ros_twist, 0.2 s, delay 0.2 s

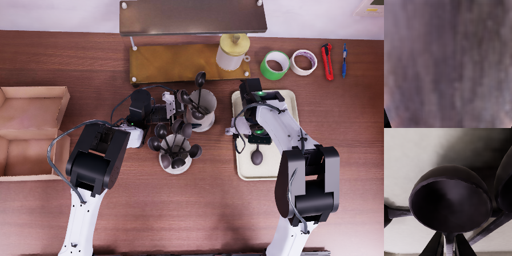R 381 -277 27, -6 -41 -91, 99 -15 0, 12. L 450 -57 50, 8 -100 -6, -100 -8 0, 84. Camera 150 2 864, 29 -5 -96, -1 -100 5

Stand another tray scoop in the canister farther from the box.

right_twist: {linear: {x: 0.018, y: 0.000, z: 0.052}, angular: {x: 0.00, y: -0.01, z: 0.01}}
right_gripper: {position: 0.000}
left_twist: {linear: {x: 0.000, y: 0.000, z: 0.000}, angular: {x: 0.00, y: 0.00, z: 0.00}}
left_gripper: {position: 0.070}
